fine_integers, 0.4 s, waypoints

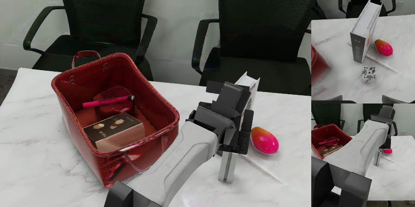R 261 -230 211, 62 -35 -70, -45 -89 5, 73. Camera -327 43 969, 70 -13 -70, -18 -98 0
26057,-23005,21112,26444,-5953,10814,7349

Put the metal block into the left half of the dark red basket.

25979,-24941,19109,26858,-6212,10330,7349
